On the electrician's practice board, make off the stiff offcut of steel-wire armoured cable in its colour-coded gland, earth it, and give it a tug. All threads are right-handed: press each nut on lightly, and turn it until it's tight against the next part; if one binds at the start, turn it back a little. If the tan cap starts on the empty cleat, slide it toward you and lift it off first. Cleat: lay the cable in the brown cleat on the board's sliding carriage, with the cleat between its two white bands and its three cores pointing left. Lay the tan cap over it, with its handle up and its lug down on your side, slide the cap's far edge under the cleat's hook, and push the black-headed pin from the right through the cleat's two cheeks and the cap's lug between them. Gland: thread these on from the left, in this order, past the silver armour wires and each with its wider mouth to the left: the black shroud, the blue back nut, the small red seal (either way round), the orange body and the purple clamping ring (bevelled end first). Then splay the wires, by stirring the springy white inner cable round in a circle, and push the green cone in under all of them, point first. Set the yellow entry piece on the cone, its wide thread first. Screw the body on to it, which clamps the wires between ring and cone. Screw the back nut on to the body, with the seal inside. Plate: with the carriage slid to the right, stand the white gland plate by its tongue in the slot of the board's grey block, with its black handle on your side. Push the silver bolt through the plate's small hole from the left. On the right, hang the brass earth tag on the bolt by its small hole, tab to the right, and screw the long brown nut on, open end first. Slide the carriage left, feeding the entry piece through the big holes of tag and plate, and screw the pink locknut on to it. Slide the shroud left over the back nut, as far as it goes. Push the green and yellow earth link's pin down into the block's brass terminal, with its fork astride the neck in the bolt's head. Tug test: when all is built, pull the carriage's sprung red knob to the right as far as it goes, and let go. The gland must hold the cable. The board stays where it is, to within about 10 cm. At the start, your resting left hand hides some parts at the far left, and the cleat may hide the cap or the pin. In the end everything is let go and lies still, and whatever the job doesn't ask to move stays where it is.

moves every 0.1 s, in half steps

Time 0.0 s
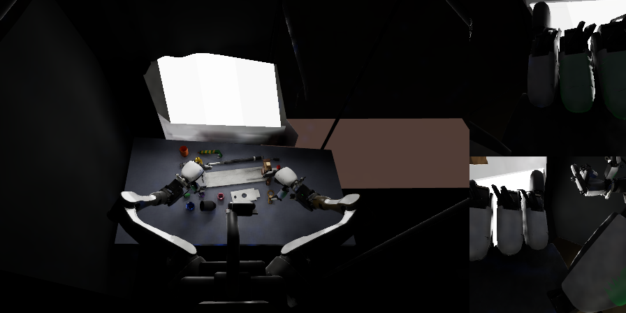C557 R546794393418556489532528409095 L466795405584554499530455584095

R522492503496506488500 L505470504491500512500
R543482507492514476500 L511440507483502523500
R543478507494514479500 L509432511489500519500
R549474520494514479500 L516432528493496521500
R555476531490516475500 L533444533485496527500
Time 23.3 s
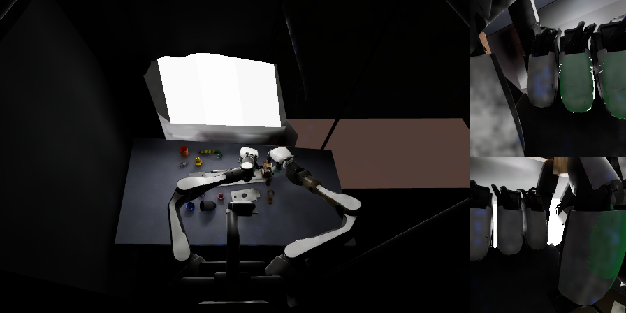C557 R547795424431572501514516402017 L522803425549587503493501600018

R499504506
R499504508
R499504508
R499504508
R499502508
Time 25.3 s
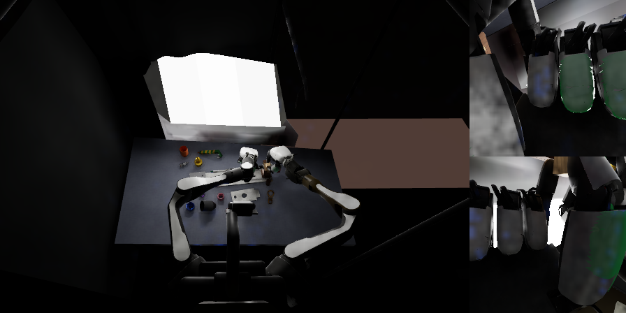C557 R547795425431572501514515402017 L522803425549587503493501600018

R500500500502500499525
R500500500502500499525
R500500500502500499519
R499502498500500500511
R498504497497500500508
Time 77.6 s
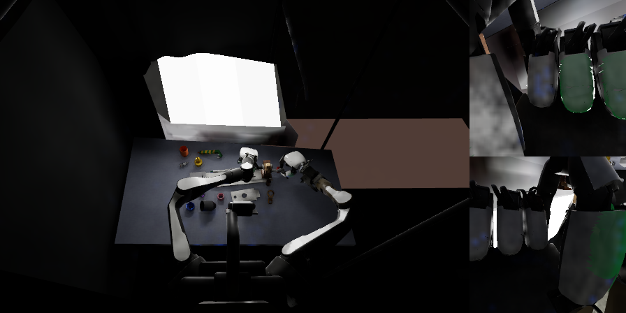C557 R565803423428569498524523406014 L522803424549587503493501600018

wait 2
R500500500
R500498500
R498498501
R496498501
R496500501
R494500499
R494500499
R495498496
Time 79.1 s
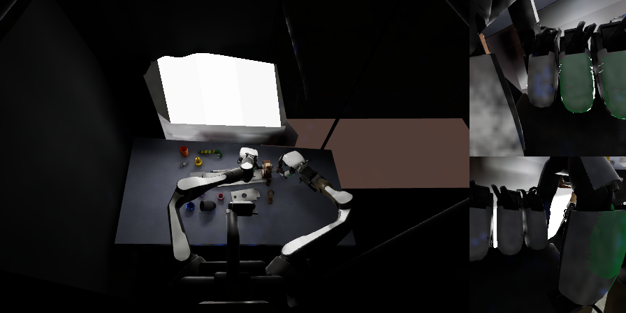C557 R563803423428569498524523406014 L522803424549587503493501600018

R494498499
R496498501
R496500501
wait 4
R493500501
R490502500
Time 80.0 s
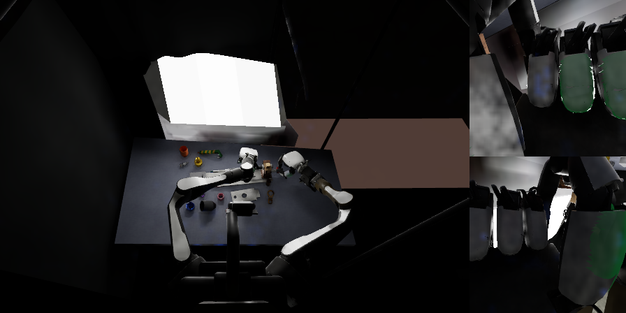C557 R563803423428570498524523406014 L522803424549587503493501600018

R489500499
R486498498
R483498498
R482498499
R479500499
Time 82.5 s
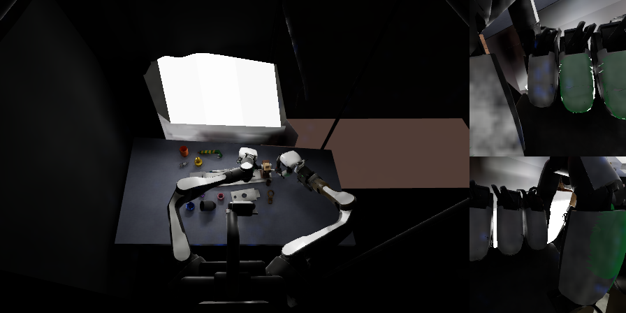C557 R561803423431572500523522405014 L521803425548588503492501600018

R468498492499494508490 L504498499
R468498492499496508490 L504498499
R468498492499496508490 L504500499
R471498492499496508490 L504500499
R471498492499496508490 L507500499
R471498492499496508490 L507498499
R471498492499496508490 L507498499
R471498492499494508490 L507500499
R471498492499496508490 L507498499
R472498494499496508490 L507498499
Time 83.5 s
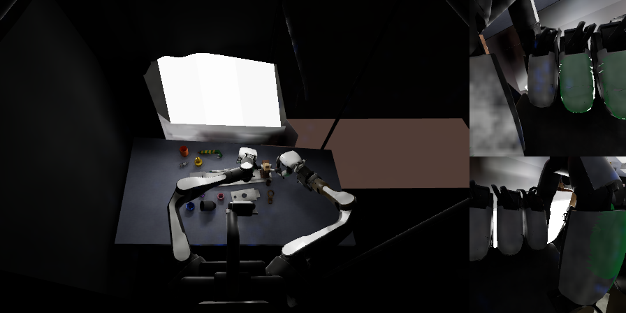C557 R561803423431572500523522405014 L521803425548588503492501600018

R471498492499496508490 L507500499
R471498492499496508490 L507500499
R473498491499496508490 L507498499
R482498493499494508490 L507498499500500500490
R494498495499494508490 L508496497
R502498496501496507490 L508494497500498503490
R512498496 L508494497501498504490
R510498497 L508494497
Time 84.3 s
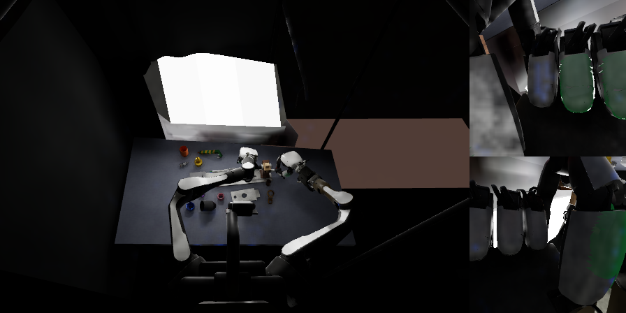C557 R561803423428569499523522405014 L521803424546589504490501600018

R508498497 L506496498
R503496498 L503496500
R500494497 L503496500
R498498497 L502496499
R495500496
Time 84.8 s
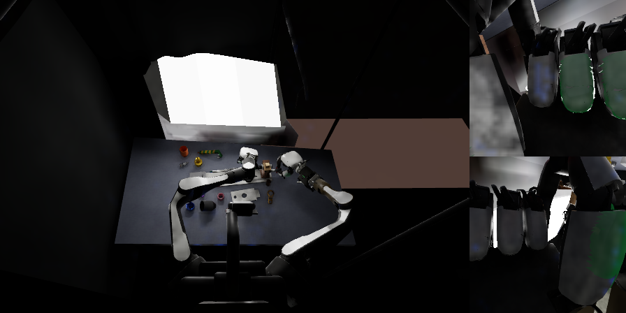C557 R561803423428569499523522405014 L521803424545589504490501600018

R494498495 L503498500
R489496493 L503498500
R488498494 L506498501
R487502493 L506498501
R484500492 L506498501
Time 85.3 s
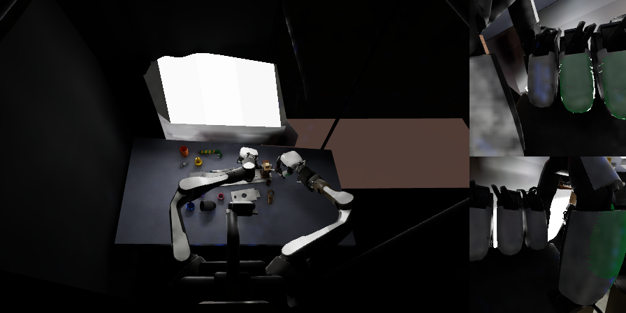C557 R561803423429570500523523405014 L521803424545589504490501599018

R481498492 L507498499
R479500493 L508498501
R477500493 L508498501
R477500493 L510500500
R477500493498496504490 L512500499
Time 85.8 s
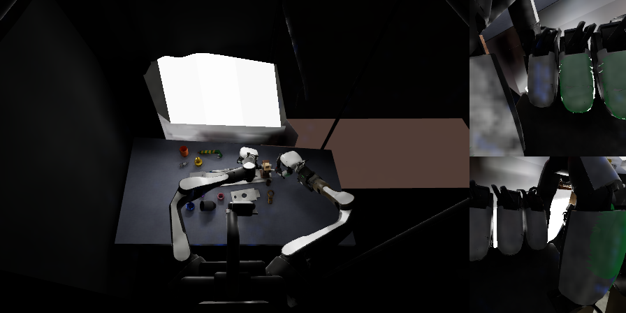C557 R561803423430571500523522405014 L521803424544590504489501599018

R478500492498496504490 L512500499
R478500492499496506490 L512500499
R478502492499496506490 L510500500
R478502492499496506490 L510498500
R478500492499496506490 L512498499
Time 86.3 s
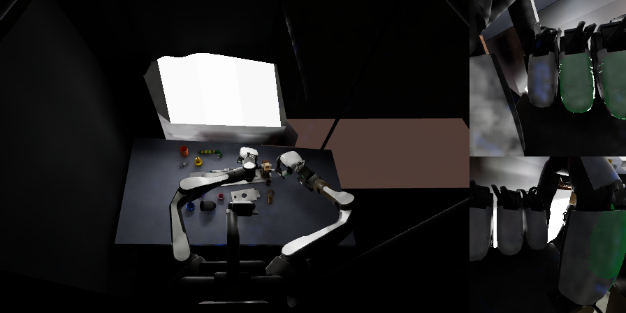C557 R561803423430571500523522405014 L521803424544590504489501599018

R478500492499496506490 L512498499
R478500492499496506490 L510498500
R478502492499496506490 L510498500
R478502492499496506490 L510498500
R478500492499496506490 L510498500
R478500492499496506490 L510500500
R478500492499496506490 L510498500
R478500492499496506490 L510498500
R487500493499496506490 L509498498
R494500495499494506490 L506496498
R494500495498496504490 L506496498
R500500497 L506496498
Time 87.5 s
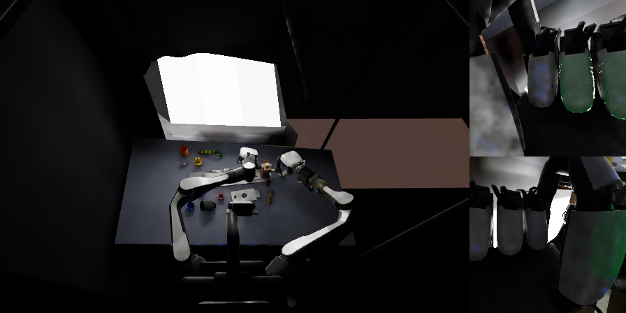C557 R561803423429570499523522405014 L521803424544590504489501599018

R506500498 L506496498
R507500499 L506496498
R513498500 L506496498
R517498499 L503498498
R521498501 L503498498
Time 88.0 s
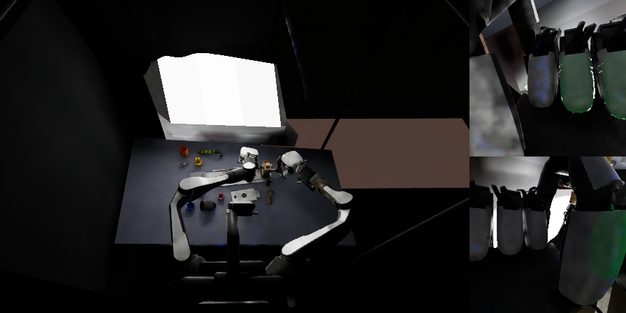C557 R562803423427569498523522405014 L522802425545589505490500599018

R517498502
R514498502
R513498500
R513498500
R514498502
R513498500
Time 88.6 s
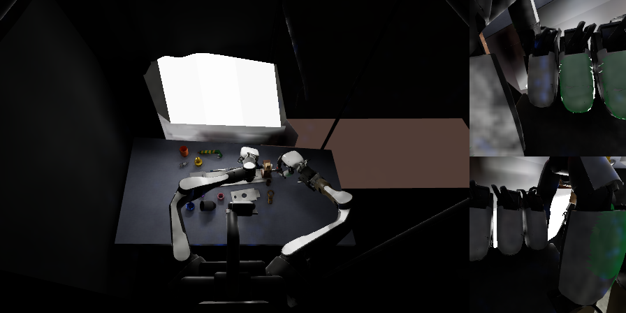C557 R562803423427568498524522405014 L522802424546589505490500600018

R511498501
R508500501
R506500501
R506500501
R506500501
R504500502
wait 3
R506500501 L497502500497500502490
R508502501 L497504500498500504490
R506500501 L497506500499500506490
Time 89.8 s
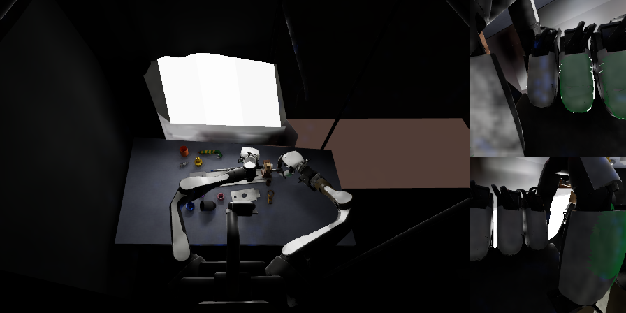C557 R562803423427568498524522405014 L523802424545589504491500600018

R504502499 L497506500499500506490
L496506498
L496508498
L496508498
L494508499
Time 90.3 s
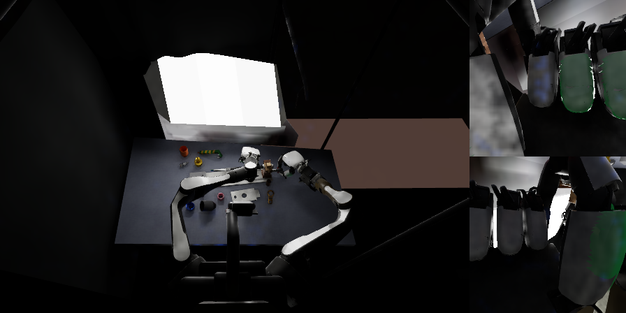C557 R563803423427568498524522406014 L523802424544590504491500600018

L494506499
L497504500
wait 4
R497498500
R497496500
R496496498
R493500498 L498502501
R490504497
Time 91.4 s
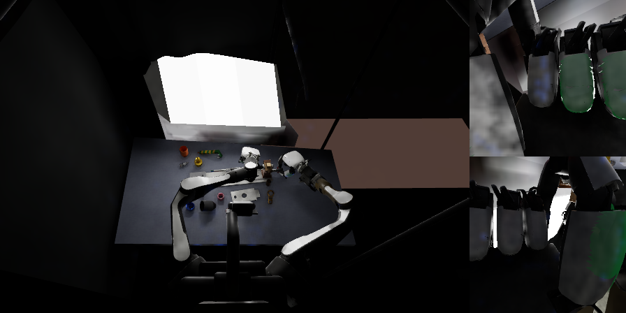C557 R563802423428569498524522406014 L523802424544590504491500600018

R489506496
R488502497 L500500500
R488498497
R486494498
R484494499 L501500502
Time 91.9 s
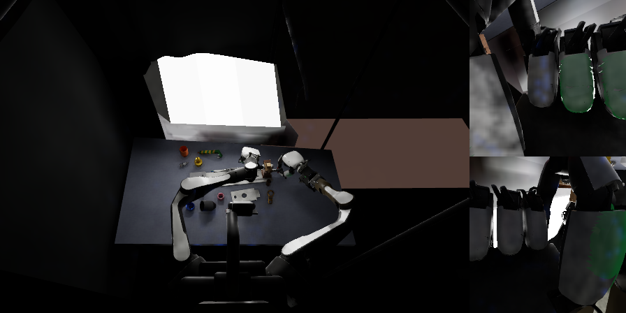C557 R563802423428569499523522405014 L523802424543590504491500600018

R483498501
R483502501
R484504502
R484504502 L503498500
R482502499
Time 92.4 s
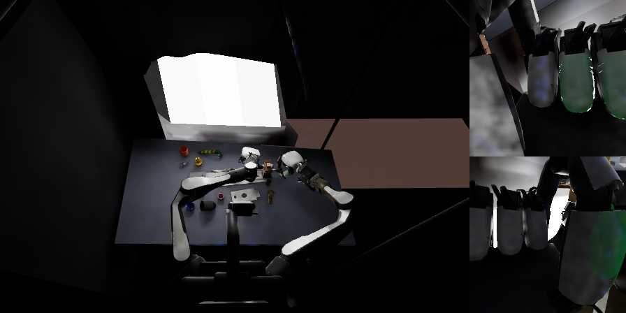C557 R562802423428570498524522406014 L523803424543590504491500600018

R482498496 L503500500
R482498496
R482498496
R486500498
R487500500
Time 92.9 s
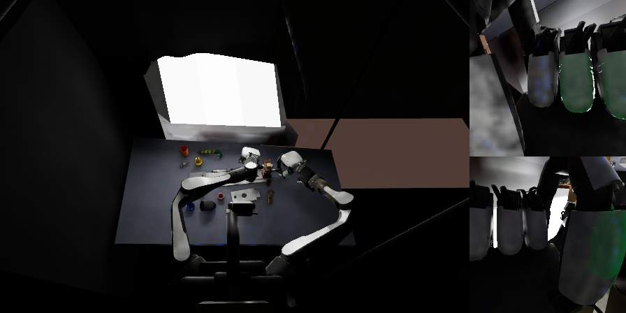C557 R561802423428570499523522405014 L523803424543590503491501600018

R487500500
R487500500
R489500499
R489500499
R489500499
R493500498
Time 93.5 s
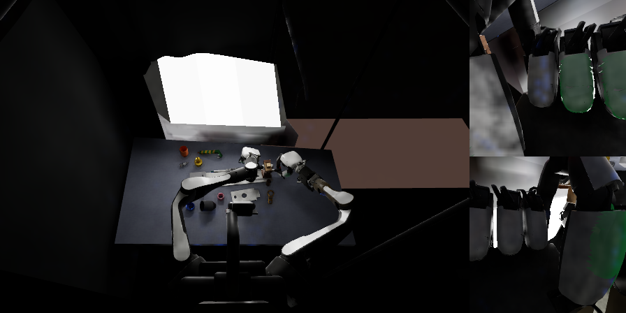C557 R560803423428570498524522405014 L523803424543590503491501600018

R496500498
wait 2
R506498501
R506498501
R506498501
R504500502
hold
R500498500
R497496500
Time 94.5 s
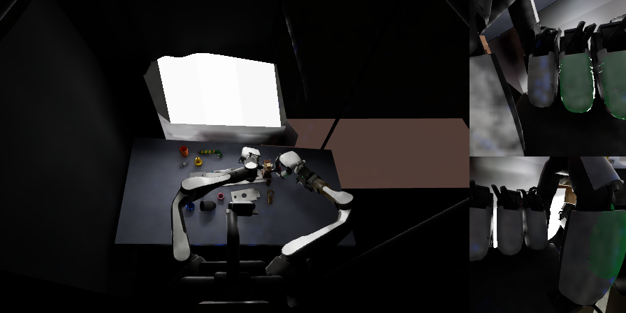C557 R559803423428569498524522405014 L523803424543590503491501600018

R496498498
R492502496
R489504496
R489504496
R488500497
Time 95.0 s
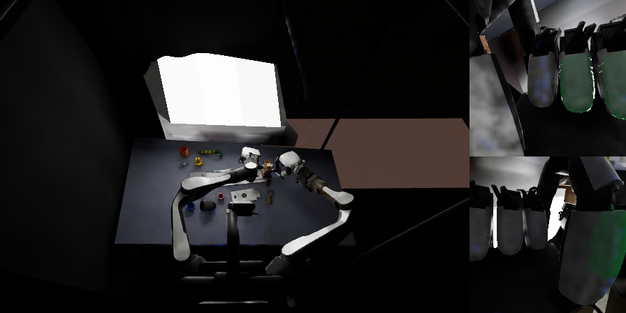C557 R559803422428570499523522405014 L523803424543590503491501600018

R488498497
R485498497 L502500499
R482496496
R480498498 L503500500
R476500498
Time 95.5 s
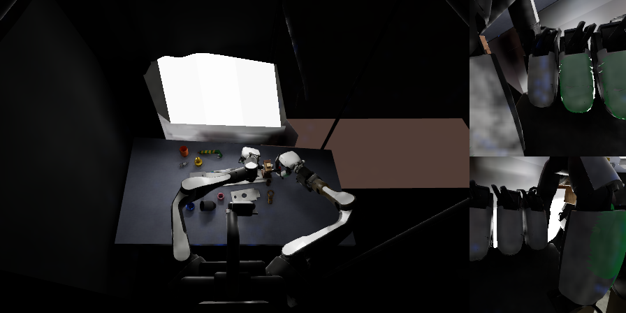C557 R559802422429571499523522405014 L523803424543590504491500600018

R475500497501496504490
R474500495501496504490 L504500499
R471500495499498506490 L504500499
R471500495499498506490 L504498499
R471500495499496506490 L504500499
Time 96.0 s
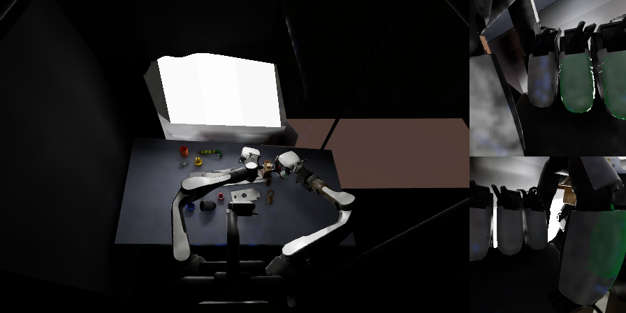C557 R558802422430571499523522405014 L523803424542590504491500600018

R474500495499496506490 L504500499
R474500495501496507490
R474500495501496507490 L504500499
R474500495501496507490 L504500499
R475500497499496506490
R476500496 L504500499
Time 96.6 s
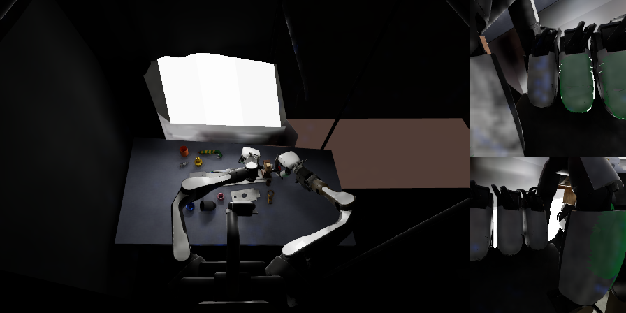C557 R558803422430571499523522405014 L523803424542591504490500600018

R479500496 L504500499
R479500496 L504500499
R479500496 L504500499
R479500496 L506500501
R482500496 L507500499
R482500496 L507500499
R482500496 L507500499
R482500496 L507500499
R482500496 L507500499
R482500496 L507500499
R482500496 L507500499
R482500496 L507500499
R482498496 L507498499
R485500497499498508490 L507498499
R488502497499498511490 L507500499
R488502497500498510490 L507500499
R485504497500498510490 L507500499
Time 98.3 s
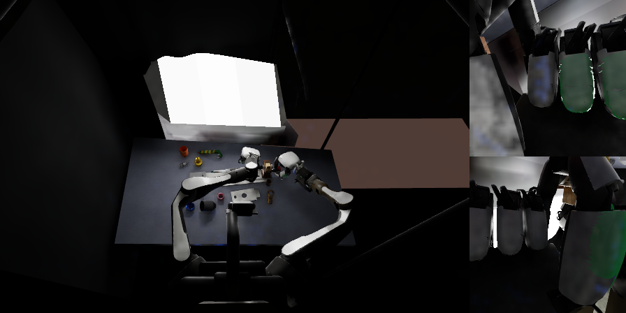C557 R557803422427568499523523405014 L523803424542591504490501600018

R485502494501498507490 L507500499
R484500492 L507500499
R484496492 L507500499
R484494492497498502490 L507500499
R483496498 L507500499
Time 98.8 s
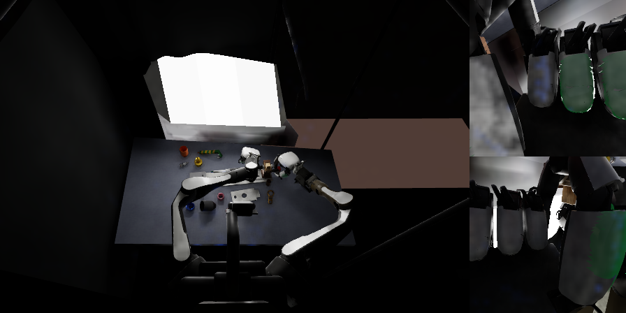C557 R557803422427568499523523405014 L523803424542591504490501600018

R484498502 L507500499
R487502500 L506498498
R488506497 L506498498
R488502497 L506500501
R486500495 L504500499
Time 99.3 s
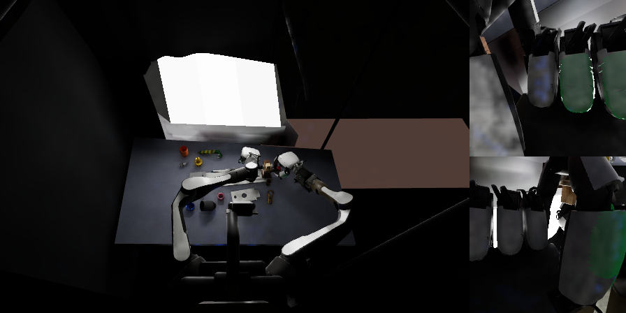C557 R556803422426567498523523405014 L523803424542591504490501600018

R486500495 L504500499
R488500497 L506500498
R488500497 L506500501
R488500497 L506500501
R488500497 L506500498
R488500497 L506500498
R488500497 L506500498
R488500497 L506500501
R488500497 L506500501
R488500497 L506500501
R488500497 L506500498
R488500497 L506498498
R488500497 L507498499
R488500497 L506500501
R486498495 L504500499
R485498494500500500490 L506500498
R484496495 L507500499
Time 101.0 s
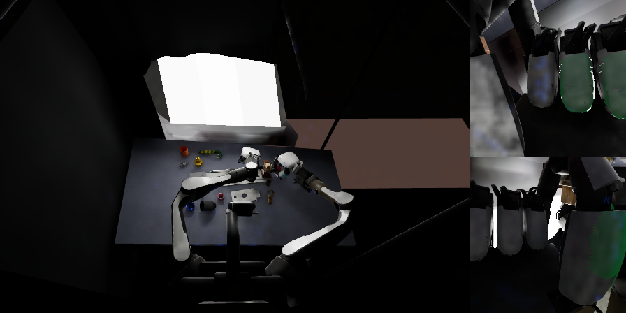C557 R556803422427568499522522405014 L523803424542591504490501600018

R482496496 L506500501
R480500498 L506500498
R479502499499496506490 L506500498
R479502496499496506490 L507500499
R479502493 L506498501
